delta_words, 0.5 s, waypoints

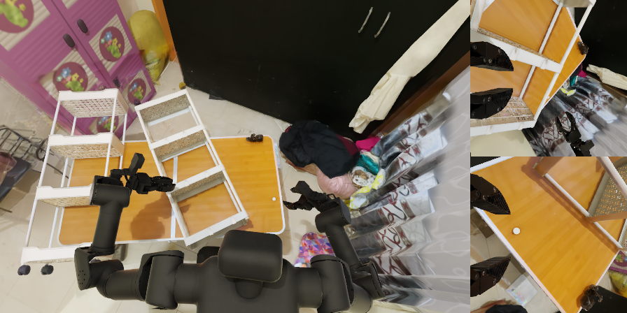R 290 1283 326, -47 82 32, 56 0 83, 68. L -270 1102 335, 75 64 16, 53 -44 -73, 28. Camera 1427, 1 92 39, 100 -1 0

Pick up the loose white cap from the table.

R left 30 down 53 away 8 tipnear 7 ccw 2 tipright 10 close 24 L left 3 down 3 away 1 tipnear 6 cw 10 tipright 3 close 1
